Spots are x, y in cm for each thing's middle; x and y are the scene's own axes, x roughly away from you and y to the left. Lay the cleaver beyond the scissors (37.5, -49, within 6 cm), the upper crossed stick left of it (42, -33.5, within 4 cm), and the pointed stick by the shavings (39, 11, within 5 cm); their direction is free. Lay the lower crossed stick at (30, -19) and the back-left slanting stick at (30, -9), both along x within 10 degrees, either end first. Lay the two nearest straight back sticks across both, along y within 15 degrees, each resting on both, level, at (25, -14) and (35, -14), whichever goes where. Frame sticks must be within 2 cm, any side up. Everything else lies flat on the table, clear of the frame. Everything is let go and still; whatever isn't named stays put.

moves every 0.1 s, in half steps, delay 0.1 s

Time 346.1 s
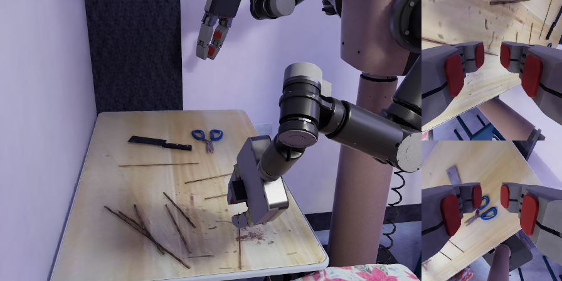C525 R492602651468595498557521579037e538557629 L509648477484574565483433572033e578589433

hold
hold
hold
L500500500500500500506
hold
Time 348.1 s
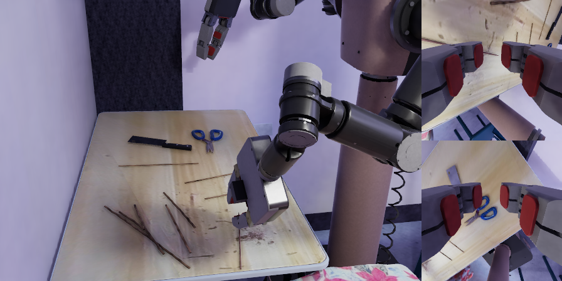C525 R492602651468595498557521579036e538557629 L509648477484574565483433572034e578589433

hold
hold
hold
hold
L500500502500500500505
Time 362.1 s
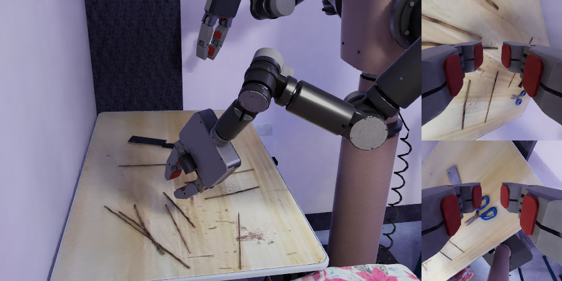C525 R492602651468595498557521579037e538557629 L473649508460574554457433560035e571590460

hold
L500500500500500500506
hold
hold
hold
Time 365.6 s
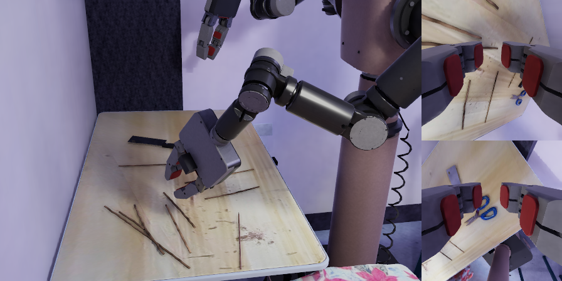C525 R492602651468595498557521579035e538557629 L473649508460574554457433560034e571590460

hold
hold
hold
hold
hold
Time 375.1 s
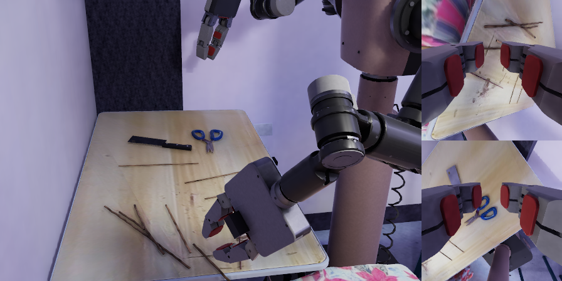C525 R492602651468595498557521579037e538557629 L496648447461575554456433560033e584587425

L500500500500500500505
hold
hold
hold
hold
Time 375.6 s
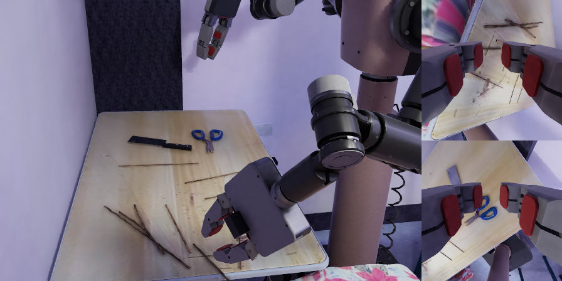C525 R492602651468595498557521579034e538557629 L496648447461575554456433560037e584587425

hold
hold
hold
hold
hold
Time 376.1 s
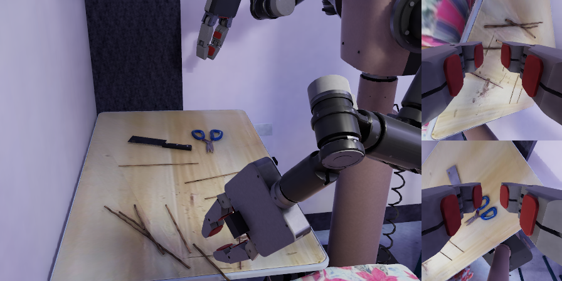C525 R492602651468595498557521579036e538557629 L496648447461575554456433560034e584587425

L500500500500500500505
hold
hold
hold
hold
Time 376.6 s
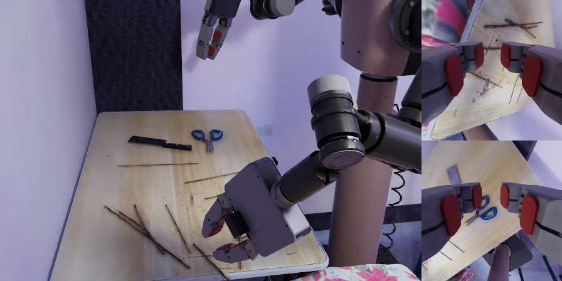C525 R492602651468595498557521579035e538557629 L496648447461575554456433560036e584587425

hold
hold
L500500500500500500505
hold
hold
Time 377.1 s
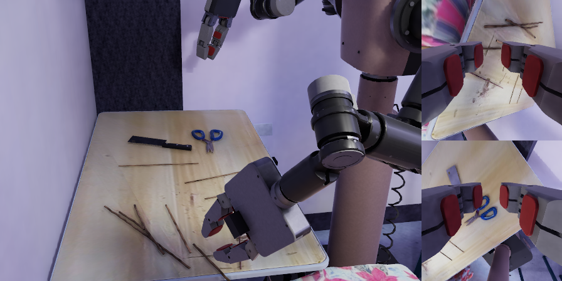C525 R492602651468595498557521579036e538557629 L496648447461575554456433560034e584587425

hold
hold
hold
hold
L500500500500500500506
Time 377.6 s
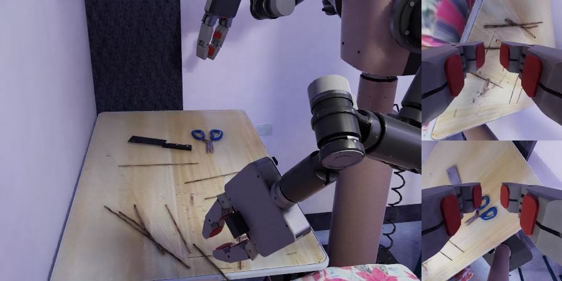C525 R492602651468595498557521579035e538557629 L496648447461575554456433560034e584587425

hold
hold
hold
hold
hold
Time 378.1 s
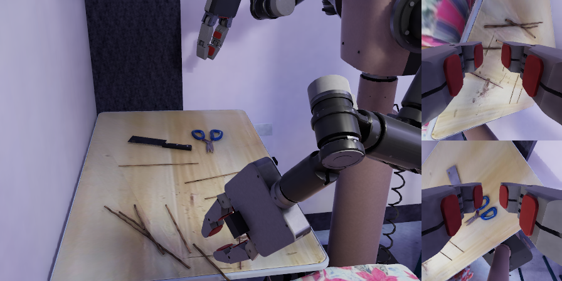C525 R492602651468595498557521579035e538557629 L496648447461575554456433560035e584587425

hold
L500500500500500500506
hold
hold
hold
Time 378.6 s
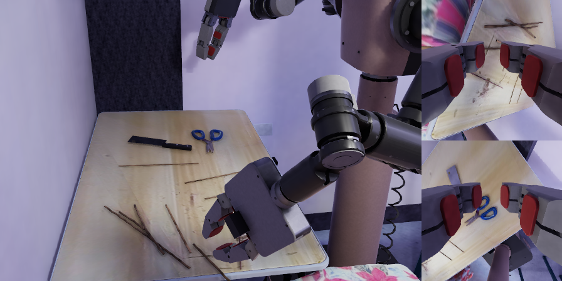C525 R492602651468595498557521579036e538557629 L496648447461575554456433560034e584587425

hold
L500500500498504502500e498498498
L500502500493510505500e496494498
L502506498487520508500e495492495
L504506499478530511500e491486491
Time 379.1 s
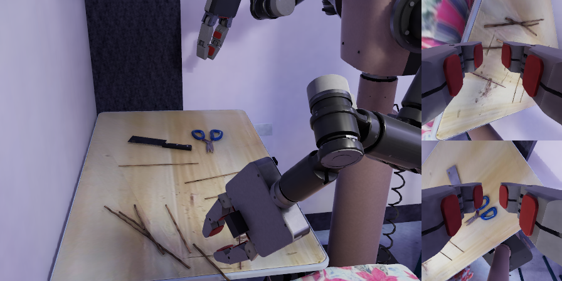C525 R492602651468595498557521579035e538557629 L497648447462575553461434565036e583587425

L504506497474538513500e491482489
L507510495470546516505e490480487
L509512491468550516500e490480487
L512514487466556516500e487476488
L512514483466560518500e487474488
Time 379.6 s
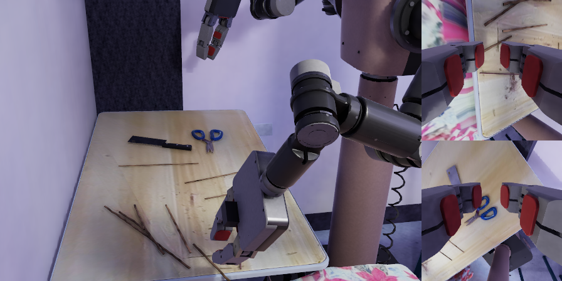C525 R492602651468595498557521579037e538557629 L499651445471584546502452588033e581582422

L515514480466560516500e490476487
L515516478466562514500e487474488
L515516474466562512500e487472488
L516514472469560508500e489474491
L518514470473556507500e489474493
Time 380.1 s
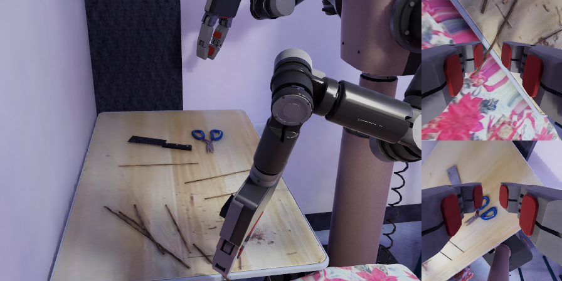C525 R492602651468595498557521579034e538557629 L503655440482593532557484580037e578576419

L516512472477550505500e493480493
L515510474479544503500e493482493
L511506477484536502500e495484495
L508506481488526501500e494488497
L503502488492516501500e496492498
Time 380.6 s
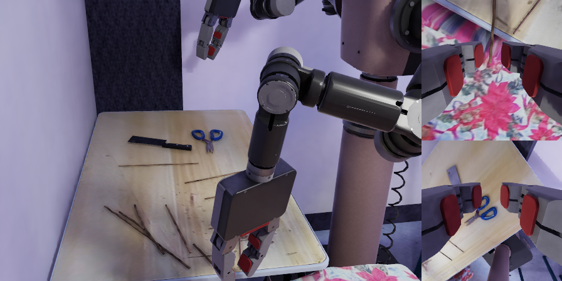C525 R492602651468595498557521579037e538557629 L507658433489597520585499552034e576571417

L502500496498506500505e500496498
hold
hold
hold
L500500500498502500505
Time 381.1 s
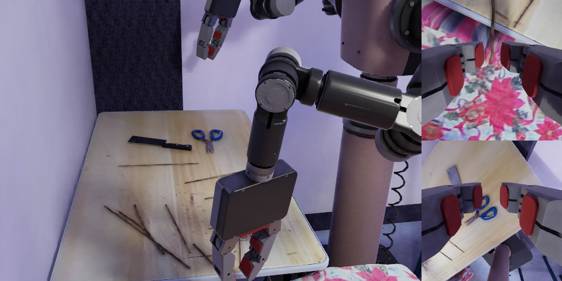C525 R492602651468595498557521579035e538557629 L507658432490598518587500549035e576570417

hold
hold
L500500498500500500505
hold
hold
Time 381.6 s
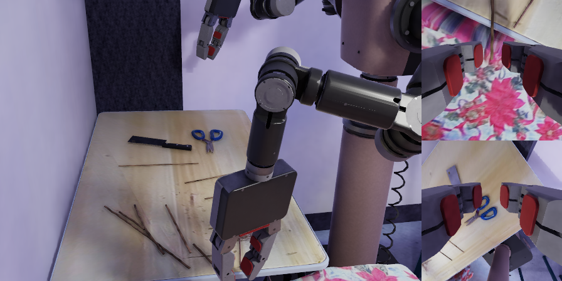C525 R492602651468595498557521579037e538557629 L507658432490598518588500548035e575570417

hold
hold
hold
hold
L500500500500500500505
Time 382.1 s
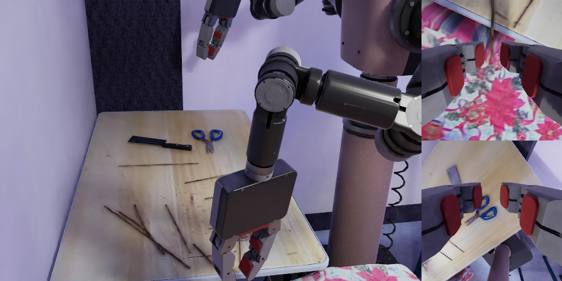C525 R492602651467595498557521579034e538557629 L507658432490598518588500548034e575570417

hold
hold
hold
hold
hold
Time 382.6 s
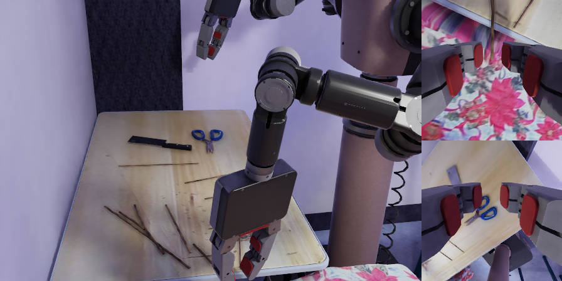C525 R492602651467595498557521579037e538557629 L507658432490598518588500548036e575570417

hold
L500500500500500500506
hold
hold
hold
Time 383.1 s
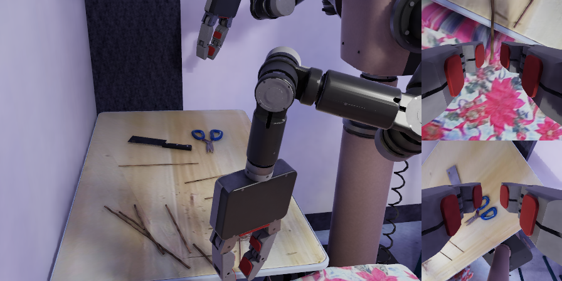C525 R492602651467595498557521579035e538557629 L507658432490598518588500548034e575570417

hold
hold
hold
L500500500500500500505
hold
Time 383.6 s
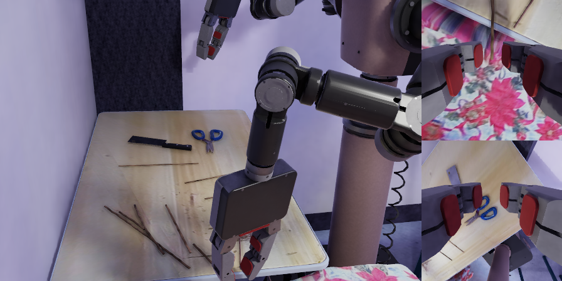C525 R492602651467595498557521579036e538557629 L507658432490598518588500548037e575570417

hold
hold
hold
hold
hold
